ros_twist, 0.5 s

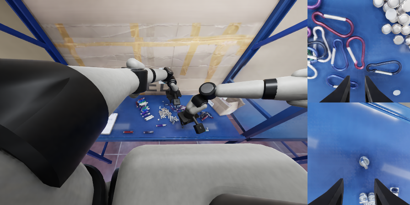R 342 -137 44, 0 0 -100, -35 94 0, 32. L 526 -84 44, 0 -1 -100, -5 100 0, 15. Base. Camera 67 59 532, 68 -1 -73, -1 -100 0

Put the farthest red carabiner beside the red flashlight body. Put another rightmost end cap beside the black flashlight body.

right_twist: {linear: {x: -0.012, y: 0.002, z: -0.033}, angular: {x: 0.00, y: -0.01, z: -0.02}}
right_gripper: {position: 0.032}
left_twist: {linear: {x: -0.050, y: 0.006, z: -0.034}, angular: {x: 0.00, y: 0.01, z: -0.03}}
left_gripper: {position: 0.014}
cmd_vel: {linear: {x: 0.000, y: 0.000}, angular: {z: 0.000}}
